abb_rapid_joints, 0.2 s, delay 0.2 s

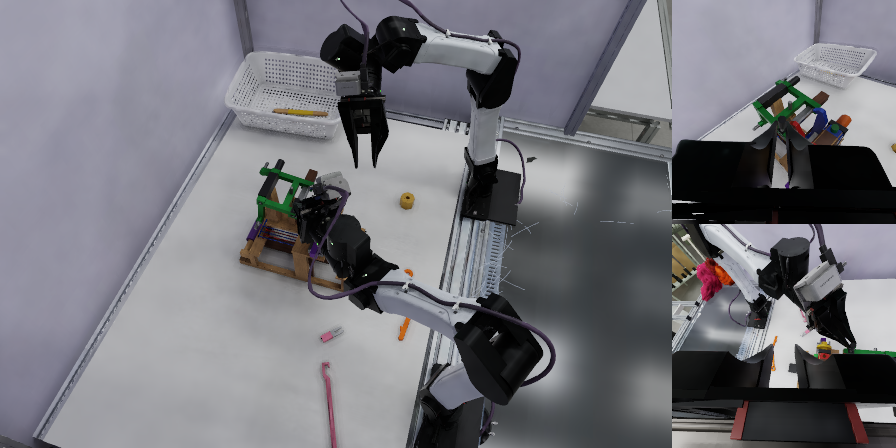R joints 28 100 119 -68 -67 -36, 256 -3 376, -20 94 -28, 97 15 -17, 29. L joints -27 77 48 29 17 10, 370 62 273, 71 -70 -1, -70 -70 -16, 10. Camera 126 621 1074, 16 -55 -82, -96 -28 -1
T_ROB_R: MoveAbsJ [27.8,100.0,118.6,-67.6,-66.7,-36.2], vmax, fine, tool0;
T_ROB_R: g_MoveTo 28.8;
T_ROB_L: MoveAbsJ [-27.5,77.4,47.6,28.7,17.3,10.4], vmax, fine, tool0;
T_ROB_L: g_MoveTo 10.4;

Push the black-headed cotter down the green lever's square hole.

T_ROB_R: g_MoveTo 29.0;
T_ROB_L: MoveAbsJ [-27.5,76.4,47.8,28.8,17.7,10.0], vmax, fine, tool0;
T_ROB_L: g_MoveTo 0.0;
